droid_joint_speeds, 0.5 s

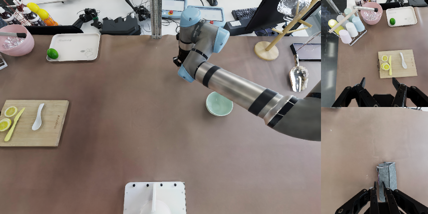R joints 48 -25 36 -72 117 48, 716 -169 32, 0 -10 -99, 3 -99 10, 22. L joints -96 -72 -111 -94 -136 4, 383 831 287, 14 1 -99, -7 -100 -2, 87. Camera 227 -18 689, 35 -1 -94, -1 -100 1

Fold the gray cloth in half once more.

[0.03, -0.06, 0.21, -0.16, 0.02, -0.04, 0.58, 0.00, 0.00, 0.00, 0.00, 0.00, 0.00, 0.01]
